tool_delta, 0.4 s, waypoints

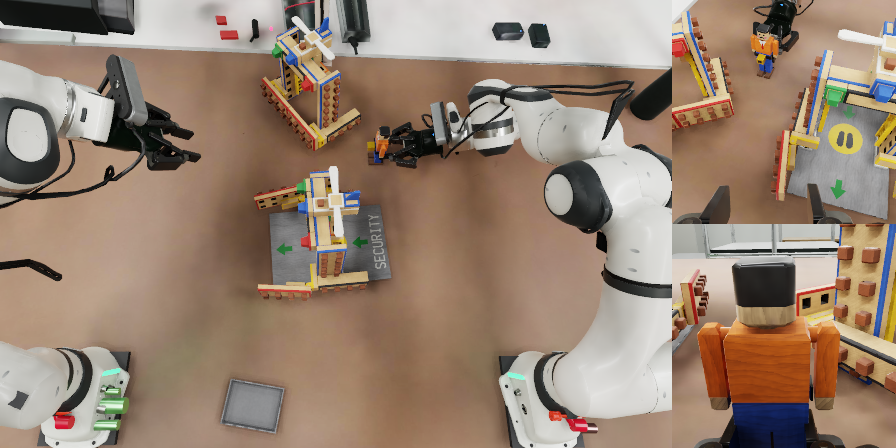R 177 1062 631, -96 29 -4, -5 -1 100, 42. L -252 724 430, 63 75 21, 36 -4 -93, 54. Camera 1117, 4 93 35, 100 -4 0

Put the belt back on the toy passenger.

R500500501499500500513 L500500500500500500499
